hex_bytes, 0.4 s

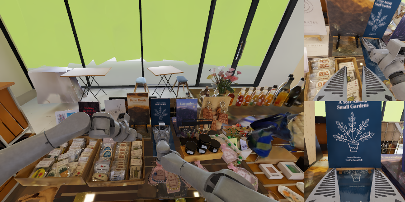R 71 646 723, 5 32 95, 100 -2 -4, 105. L -91 555 523, 27 79 55, 96 -24 -14, 45. Base. Camera 675, 0 50 87, 100 0 0

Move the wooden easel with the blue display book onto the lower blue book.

8788047D97FD83C7FE3888008008008008008009D5800800800
